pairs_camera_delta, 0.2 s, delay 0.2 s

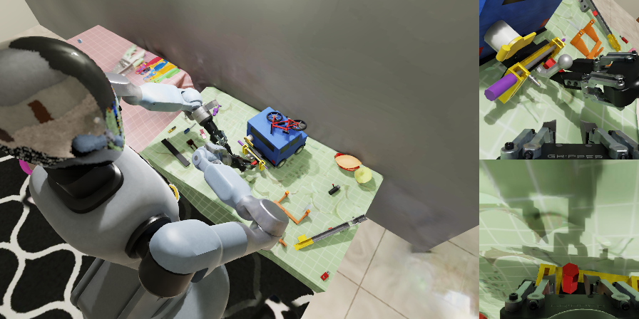R 56 23 1269, 61 8 79, -63 -55 54, 31. L -44 -23 1274, 57 81 11, -33 35 -88, 27. Camera 1122, 0 -55 -84

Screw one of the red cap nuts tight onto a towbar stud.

R: position x=+0 y=+2 z=+0 rotation rx=-0.1 ry=-0.1 rz=+0.0 grip=-21 | L: position x=+0 y=+0 z=+0 grip=-1
